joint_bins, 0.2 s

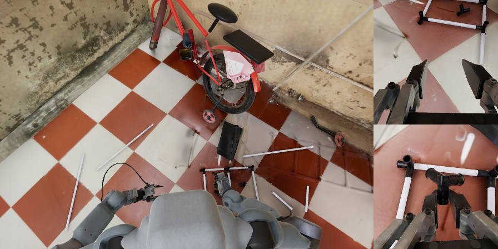R joints -76 42 -18 104 56 -12 35, 308 -210 75, 57 8 -82, 14 -99 -1, 17. L joints 82 -30 -3 -103 -15 -5 39, 245 136 177, 16 -77 -62, -98 -20 0, 47. Camera 38 -12 1492, 43 -3 -90, -11 -99 -2

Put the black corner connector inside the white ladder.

129 136 124 110 122 137 120 0 128 128 128 128 128 128 128 122
